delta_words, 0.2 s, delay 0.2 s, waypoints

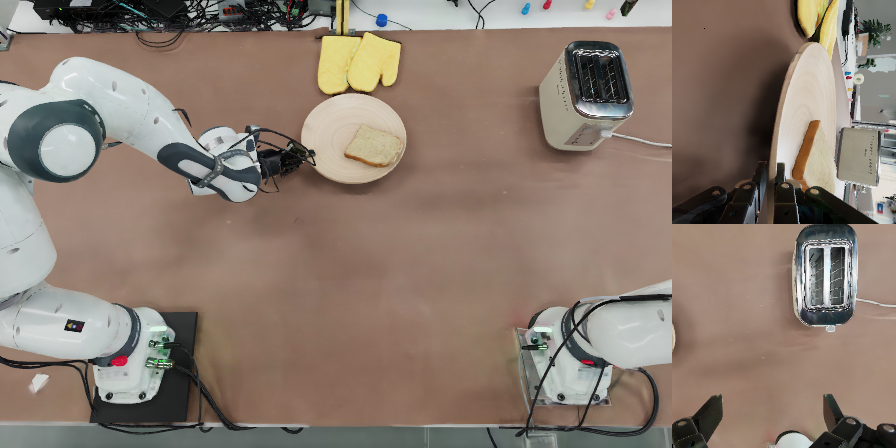R 548 540 589, 2 100 -8, 100 -2 -7, 85. L -90 988 573, 79 44 43, 38 -90 23, 9. Camera 1041, -2 94 35, 100 2 0

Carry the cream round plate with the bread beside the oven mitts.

L right 4 down 15 away 5 ccw 1 tipleft 1 close 9
